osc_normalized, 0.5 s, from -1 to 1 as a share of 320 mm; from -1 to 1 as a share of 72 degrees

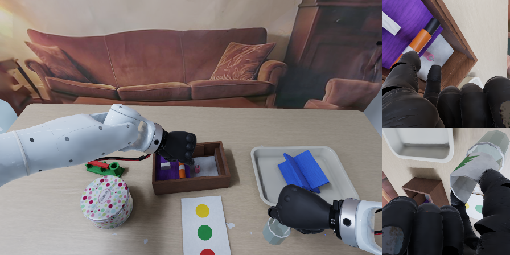R 305 -255 133, -3 4 -100, -74 -68 -1, 37, tips 3 -125 192, 4 -171 194, -6 -136 119, 4 -134 105, 26 -135 103. L 502 17 107, 12 10 -99, 10 -99 -9, 26, tips 15 134 192, 19 172 188, -1 143 106, 14 142 90, 39 133 86. Camera 89 -14 686, 69 0 -73, -1 -100 -1

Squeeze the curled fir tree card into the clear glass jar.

[0.000, 0.008, -0.055, 0.000, -0.002, -0.005, 1.00, 0.000, 0.000, 0.000, 0.000, 0.000, 0.000, 0.000, 0.000, 0.000, 0.000, 0.000, 0.000, 0.000, 0.000, 0.000, -0.001, 0.003, -0.001, 0.000, 0.000, 0.000, 0.40, 0.000, 0.000, 0.000, 0.000, 0.000, 0.000, 0.000, 0.000, 0.000, 0.000, 0.000, 0.000, 0.000, 0.000, 0.000]
